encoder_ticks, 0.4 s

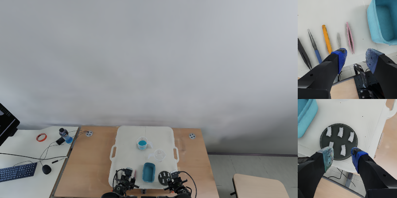R joints -30 24 1 106 16 14 -28, 226 -174 115, 66 23 -72, 34 -94 1, 25. L joints 26 -18 11 115 -15 1 43, 220 104 130, 60 -25 -76, -30 -95 8, 28. Camera -88 14 1238, 70 -1 -72, 1 -100 3
1710,2323,2062,3252,2231,2207,1728,25,2348,1844,2174,3353,1873,2056,2534,28

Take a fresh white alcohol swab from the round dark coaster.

1807,2279,2004,3152,2202,2165,1634,25,2193,1950,2246,3190,1968,2162,2693,27
